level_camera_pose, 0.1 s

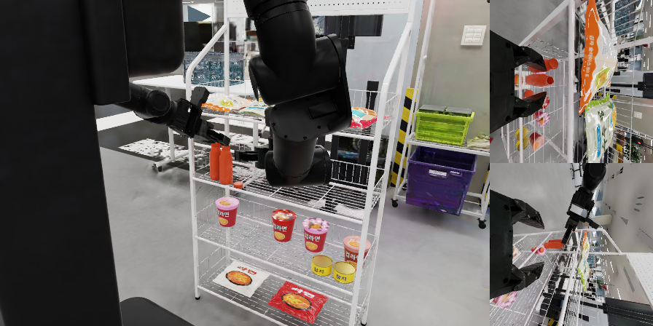R 25 324 1002, -31 20 93, 95 0 32, 84. L -86 375 1247, 46 56 69, 84 -2 -55, 55. Camera 278, 0 34 94, 100 0 0
R506581501469520593595500532084 L479594562546556569584498445055

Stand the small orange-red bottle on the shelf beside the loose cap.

R506581501469520593595500532085 L474588555547555569583498445056
